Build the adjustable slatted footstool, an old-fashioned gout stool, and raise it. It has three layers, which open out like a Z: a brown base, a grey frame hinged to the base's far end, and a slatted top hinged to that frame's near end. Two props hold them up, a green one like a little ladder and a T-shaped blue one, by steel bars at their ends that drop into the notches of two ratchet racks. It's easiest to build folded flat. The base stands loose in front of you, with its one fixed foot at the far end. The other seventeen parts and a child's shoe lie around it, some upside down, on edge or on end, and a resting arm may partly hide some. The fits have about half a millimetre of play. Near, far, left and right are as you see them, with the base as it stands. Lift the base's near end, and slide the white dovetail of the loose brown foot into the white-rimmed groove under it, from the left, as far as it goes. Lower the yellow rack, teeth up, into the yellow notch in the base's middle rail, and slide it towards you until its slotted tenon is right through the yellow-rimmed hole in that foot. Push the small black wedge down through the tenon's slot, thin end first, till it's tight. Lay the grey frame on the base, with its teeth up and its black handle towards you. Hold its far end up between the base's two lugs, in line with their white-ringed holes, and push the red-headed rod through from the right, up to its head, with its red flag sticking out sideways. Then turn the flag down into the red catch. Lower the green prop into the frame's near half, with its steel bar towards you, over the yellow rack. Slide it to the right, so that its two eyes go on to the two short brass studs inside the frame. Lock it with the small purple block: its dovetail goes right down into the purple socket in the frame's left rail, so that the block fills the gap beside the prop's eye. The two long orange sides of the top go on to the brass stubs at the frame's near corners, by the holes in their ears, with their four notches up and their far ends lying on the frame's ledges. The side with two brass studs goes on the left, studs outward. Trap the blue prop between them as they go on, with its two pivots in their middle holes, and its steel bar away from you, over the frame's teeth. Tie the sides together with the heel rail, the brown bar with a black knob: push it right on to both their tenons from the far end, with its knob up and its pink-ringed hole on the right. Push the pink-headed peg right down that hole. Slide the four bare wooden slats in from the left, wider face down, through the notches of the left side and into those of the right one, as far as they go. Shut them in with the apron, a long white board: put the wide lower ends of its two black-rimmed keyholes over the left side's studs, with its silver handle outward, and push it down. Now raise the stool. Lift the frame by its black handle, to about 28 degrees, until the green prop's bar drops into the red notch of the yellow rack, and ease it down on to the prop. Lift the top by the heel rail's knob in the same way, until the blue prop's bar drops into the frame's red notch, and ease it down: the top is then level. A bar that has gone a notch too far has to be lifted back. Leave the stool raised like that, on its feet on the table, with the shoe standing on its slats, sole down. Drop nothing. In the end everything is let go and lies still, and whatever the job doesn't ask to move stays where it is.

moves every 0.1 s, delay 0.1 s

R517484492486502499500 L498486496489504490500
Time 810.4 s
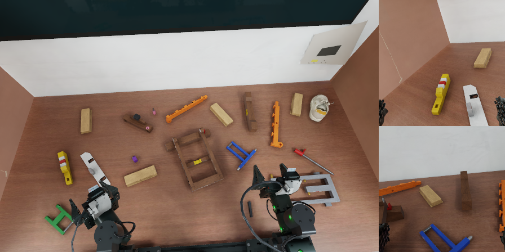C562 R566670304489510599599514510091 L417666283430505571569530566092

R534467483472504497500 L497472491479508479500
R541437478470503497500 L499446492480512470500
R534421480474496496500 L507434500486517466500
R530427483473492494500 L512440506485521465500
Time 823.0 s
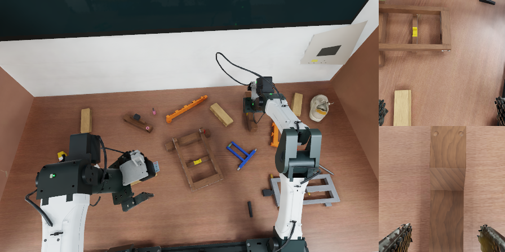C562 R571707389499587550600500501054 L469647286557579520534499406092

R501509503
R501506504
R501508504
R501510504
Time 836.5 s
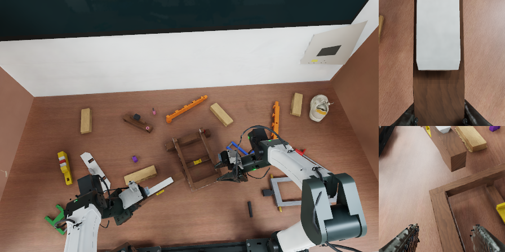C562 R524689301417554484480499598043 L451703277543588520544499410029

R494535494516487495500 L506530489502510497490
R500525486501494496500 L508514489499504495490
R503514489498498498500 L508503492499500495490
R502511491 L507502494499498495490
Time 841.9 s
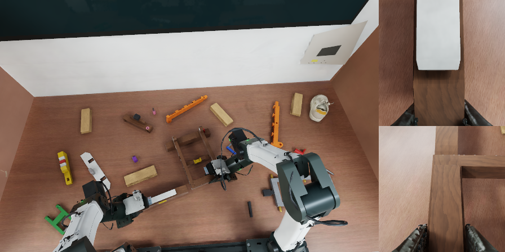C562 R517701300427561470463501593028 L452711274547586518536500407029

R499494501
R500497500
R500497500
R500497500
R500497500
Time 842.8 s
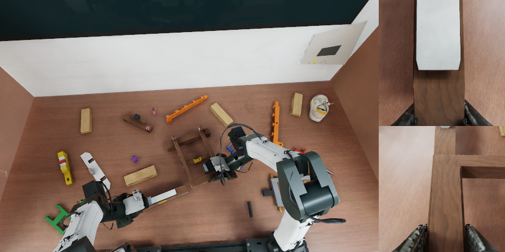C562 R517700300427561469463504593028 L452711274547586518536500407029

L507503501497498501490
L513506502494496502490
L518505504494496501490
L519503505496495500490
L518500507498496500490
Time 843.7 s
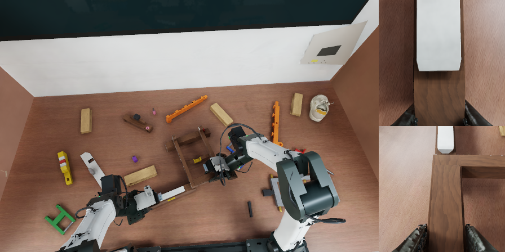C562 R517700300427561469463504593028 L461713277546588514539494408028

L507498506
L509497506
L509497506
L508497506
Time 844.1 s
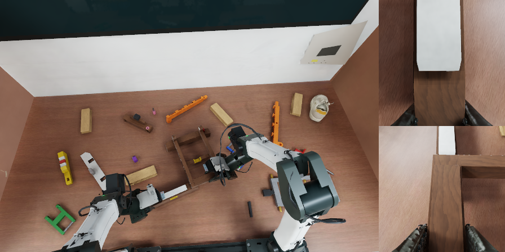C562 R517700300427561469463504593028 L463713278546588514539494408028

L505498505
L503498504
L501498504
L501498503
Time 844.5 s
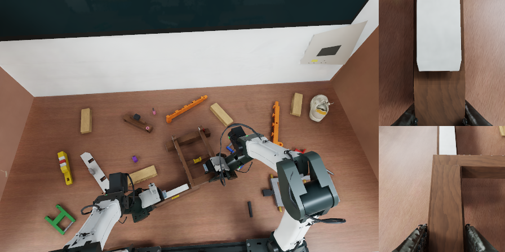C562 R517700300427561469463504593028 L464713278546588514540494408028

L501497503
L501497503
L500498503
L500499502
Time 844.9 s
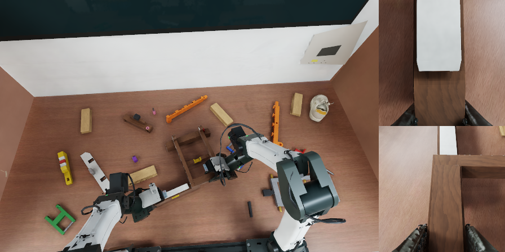C562 R517700300427561469463504593028 L464712279545588515540495408028

L501499501
hold
hold
hold
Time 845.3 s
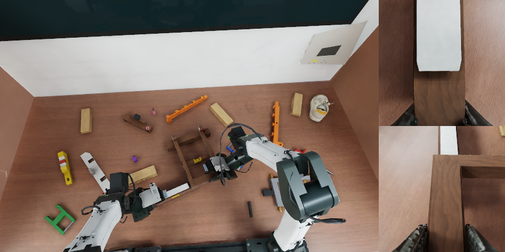C562 R517700300427561469463504593028 L465712279545588515540496408028

hold
L500500500500501499490
L501500500
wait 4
L505499502501502497490
L509498504502502497490
L511497505502502496490
L511497503501502497490
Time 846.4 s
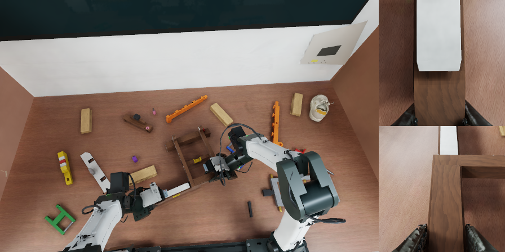C562 R517700300428561469463504593028 L466712280547587516537498407028

L510497503500501496490
L511497504501501496490
L512496505501501495490
L512495504501501495490
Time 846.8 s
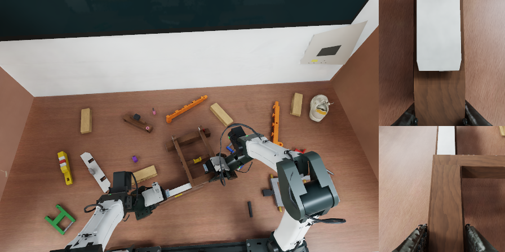C562 R517700300428561469463504593028 L468712281547587517536498407028

L510495502500501495490
L509495502500501496490
L509495502500501496490
L509495502500501496490
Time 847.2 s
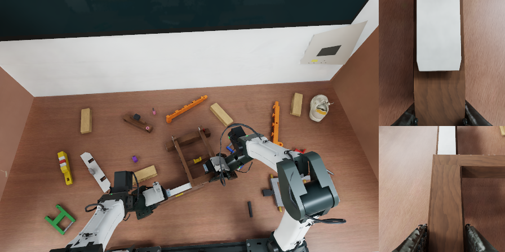C562 R517700300428562469463504593028 L468712281547587517536498407028

L508495502500501496490
L507495503501501496490
L506495503502501496490
L505496503502501497490
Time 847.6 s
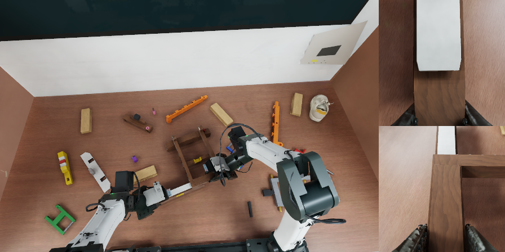C562 R517700300428562469463504593028 L469712281548586516537496407028

L505496503502501497490
L509496505501501497490
L512496506
L513496506
L509497503
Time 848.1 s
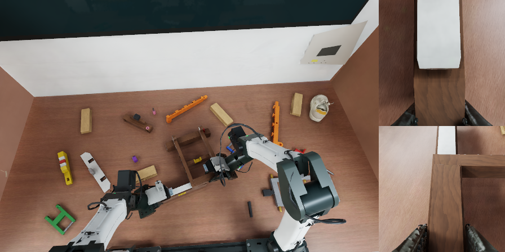C562 R517700300428562469463504593028 L472711282550585516536497407028

L508498503500499500490
L508499504
L508499504
L507499504499500502490
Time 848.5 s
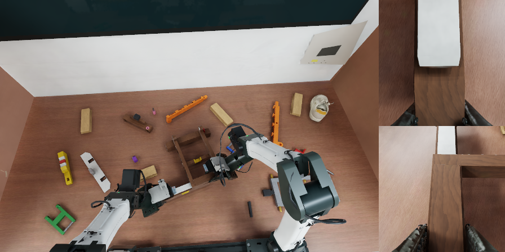C562 R517700300428562469463504593028 L475711283551585516537496407028

L505500504
L503499504
R498499500 L502499503
R498499500 L501499503
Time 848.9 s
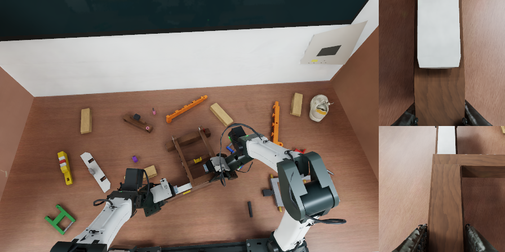C562 R517700300428562469463504593028 L475711283550585515537495407028

R498499500 L501499503
R498499500 L501499503
R498499499 L501499503
R498499500 L501499503
R498499500 L501499503
R498499500 L501499503
R498499499 L501499503
L500501501501499500518
R498499499 L500503500501499499518
L499503499500499499515
L489509496498497505500
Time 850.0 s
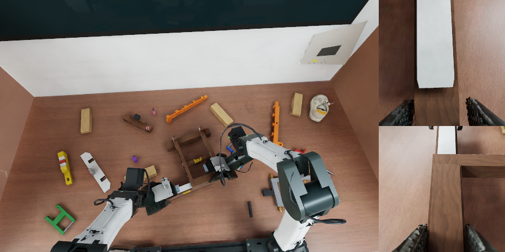C562 R517700300428562469463504593028 L479709284557580516534495406045

L485513496497496509500
L483514497498495510500
L482515497498495511500
L481515497498495511500
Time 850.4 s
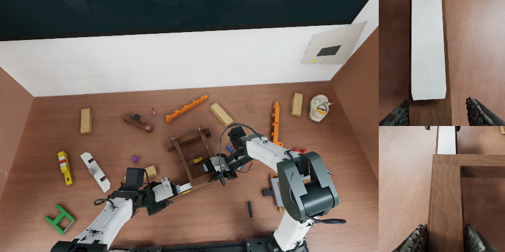C562 R517700300428562469463504593028 L480708284559579516533494406045

L481515497498495511500
L484514497498496511500
L485512498498496510500
L488509500499497508500
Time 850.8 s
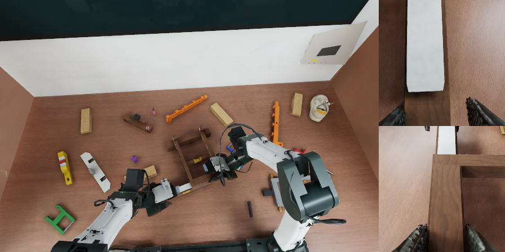C562 R517700300428562469463504593028 L478710283555582516535495406045

L491506500499498505500
L494504500499498503500
L497502499
hold
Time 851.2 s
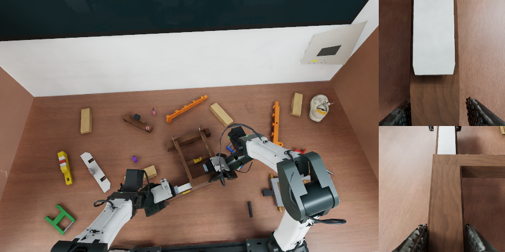C562 R517700300428562469463504593028 L476712283551585517537496407045

hold
hold
R500502500501500501490 L493496497502500494500
R501503499502500501490 L484492494505500489500
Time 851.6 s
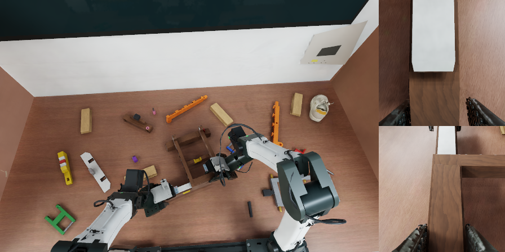C562 R517700300428562469463504593028 L475712283550585517539495408045

R501503500 L489491495507502490500
R502503500502500501490 L494488498511506488500
R502503500 L494488499513506487500
R502503500503499500490 L493490497512506487500
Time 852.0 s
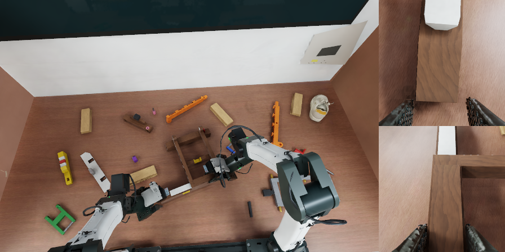C562 R517701300427561470463502593028 L468711281558579522543494410045

R502502501 L496494496511507489500
R502502501 L499495498511507490500
R502501501 L499497499510506492500
R502501501 L499497499509506492500
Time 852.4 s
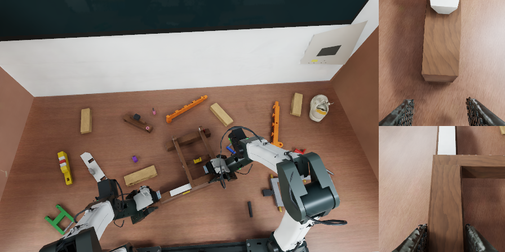C562 R517701300427561470463501593028 L465711279564572525541496409045

R502501501 L499498499508505493500
R502501501 L498497501509504493500
R502501501 L498496503509504495500
R502501501 L500495505508504496500
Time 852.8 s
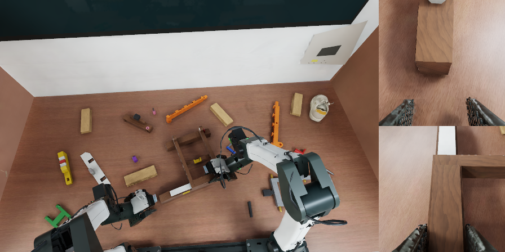C562 R517701300427561470463501593028 L464712277569567526539495408045

R502501501 L501494506507503498500
R502501501 L501493507506502498500
R501501501 L500494507506501498500
R502501501 L500494507505501498500
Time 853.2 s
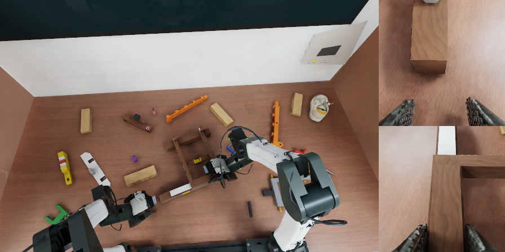C562 R517701300427561470463501593028 L464712277570566526538497407045

R502501501 L500495507504501499500
L500496506503501500500
L500498503
L500499502
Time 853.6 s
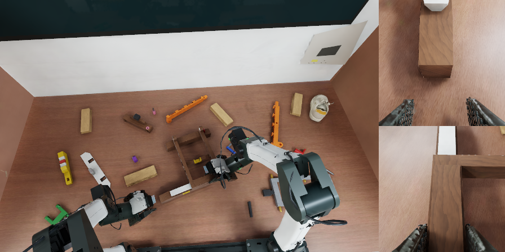C562 R517701300427561470463501593028 L464711278571564528537499407045

hold
L500500501500500500460
L500500500500500500460
L500500500500500500479
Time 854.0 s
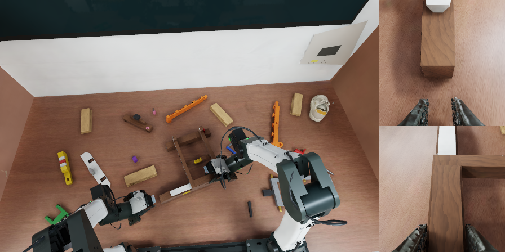C562 R517702300427561470463501593028 L464711279571564528537500407000

hold
hold
hold
L506500503
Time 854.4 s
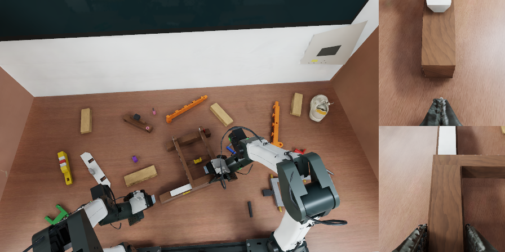C562 R517702300427562470463501593028 L464711279571564528537500407000

L513500505
L520499506
L524499502496498498500
L527501500493496497500
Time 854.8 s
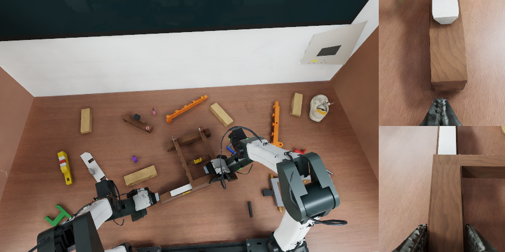C562 R517702300427562470463501593028 L468711283570565530533507406000

L529502500492496496500
L530502500491495496500
L529503500490494497500
L527504500490494498500
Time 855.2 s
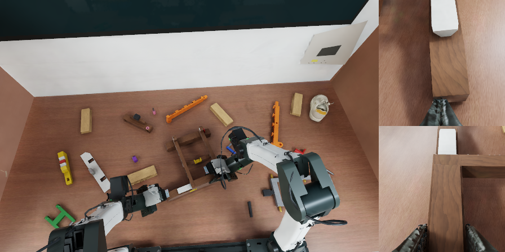C562 R517702300427562470463500593028 L478710287572562530532508406000

L526505500490494499500
L516506498490494500500
L513508497490493500500
L512509499492494501500
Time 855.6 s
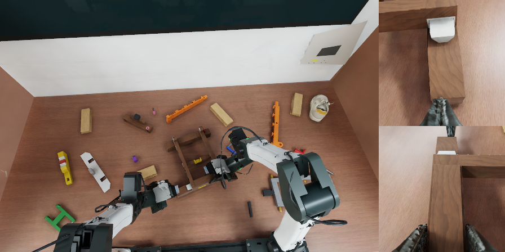C562 R517702300427562470462500593028 L486708289573561529533506406000

L512511498492495502500
L506512495492495502500
L504512497493495503500
L504512498494495503500
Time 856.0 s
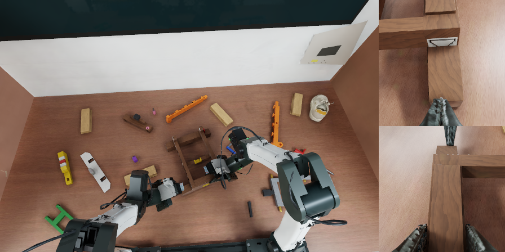C562 R517702300427562470462500593028 L490708290574560529534504406000

L505512498494496504500
L504512498494496504500
L504511500495496504500
L506511501496497504500
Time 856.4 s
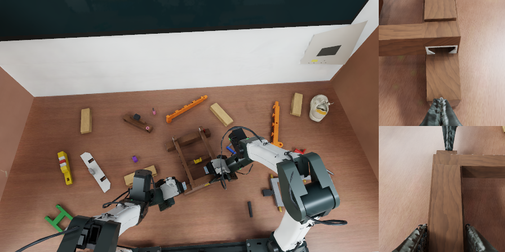C562 R518702300427562470462500593028 L492708290574561529535502406000

L506511500496497504500
R497499500 L504511500496497504500
R496499499 L503511499496498505500
R496499499 L502511499497498505500
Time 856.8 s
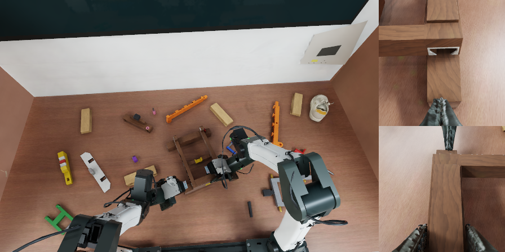C562 R518702300427562471463500593028 L493708291574560529536501407000

R496499499 L502511499497498505500
R496499499 L502511499497499505500
R496499499 L503511499497499505500
R496499499 L503511499497499505500
R496499499 L502511499497499505500
R498500499499500500521 L497511497497499505500
R500500499499500500521 L493511495497499505500
R501500500500500500518 L490511493498499505500
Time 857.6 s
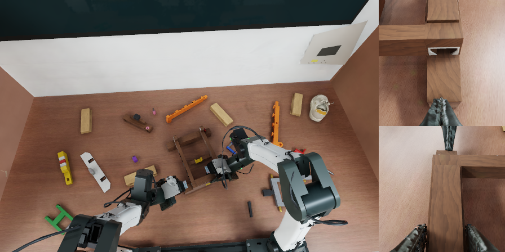C562 R518701300427561471462499593048 L493708291574561529536500407000

R502502500 L490511493498498505500
R503503500499501497500 L489510493499499504500
R503503500499501497500 L487509493499498504500
R503503500498501497500 L486508492499498503500
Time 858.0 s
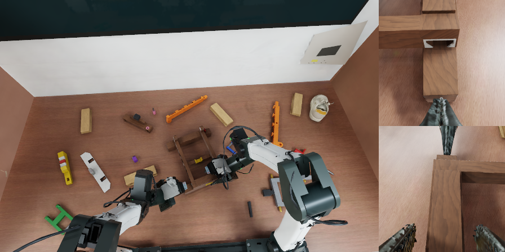C562 R518701300426560470461497592048 L491710290573563528536500407000

R503503500498501497500 L487506492
R502504501499501497500 L488504492
R502504501499501497500 L492502493
R502504501499501497500 L496502493
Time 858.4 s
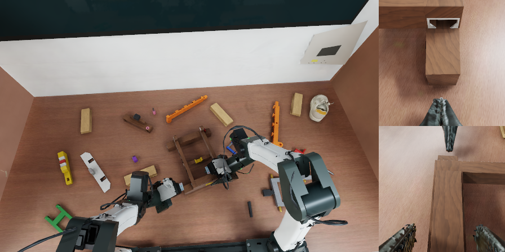C562 R518701300426560470461498592048 L488710289572564528537500407000

R502504501499501497500 L497502494
R502503500 L497503494
R501502500 L497503494
L497503494
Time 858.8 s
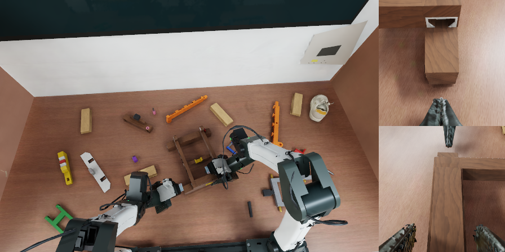C562 R518701300427562470462499592048 L488711288572564528536500407000

L498502496
L499501498
hold
hold
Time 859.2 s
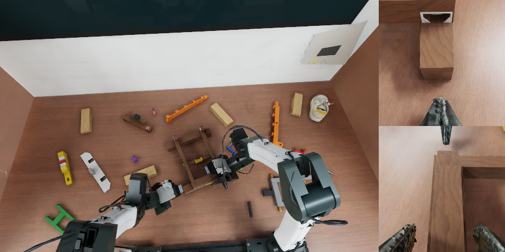C562 R518702300428562470462500593048 L487711287572564528537500407000

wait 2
R506490502502502501500 L492484499
R512479504503504501500 L484466498500499501500
R520469505503511500500 L468461514503492502500
R526465508504516499500 L456466530505487503500
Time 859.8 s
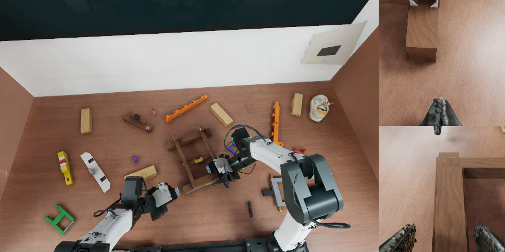C562 R521697301426562474466498594048 L481705283569568527542493410000

R537469504498528495500 L444480531500481504500
R545477497491537491500 L438487529498479505500
R550480496487544489500 L433490529496477506500
R551481498486546489500 L431493527494477507500
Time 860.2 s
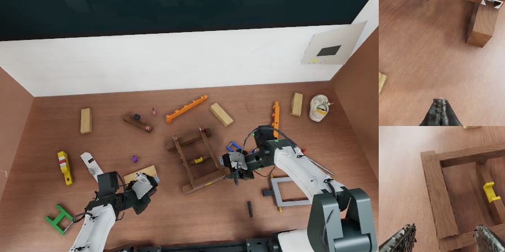C562 R534684303426567500498498600048 L461700291558571540565489425000

R552483498485548489500 L429494526492476508500
R553486497483549489500 L428495526491475508500
R554488496483550489500 L426496525490474507500
R555487498484550489500 L426497523489472506500
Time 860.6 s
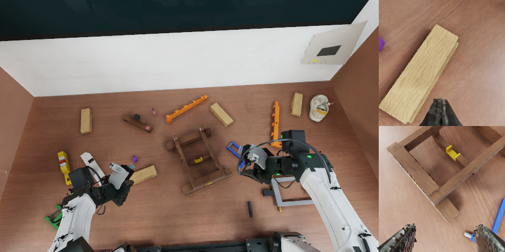C562 R549675303441576526546505589048 L439698298541578547583489446000

R557483501486551488500 L425497522488470505500
R558478504489551487500 L425497522487469505500
R560476504490551487500 L424497521486468505500
R561477503490552487500 L424498520486468504500
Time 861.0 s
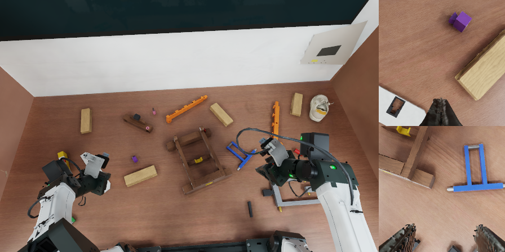C562 R565668304467586538583507556048 L415696305523585548596489474000

R545485503493538490500 L423499519486467504500
R528494502496523493500 L422499519487466505500
R516502500497512496500 L422499518487466505500
R510503500498507498500 L422499518487465505500
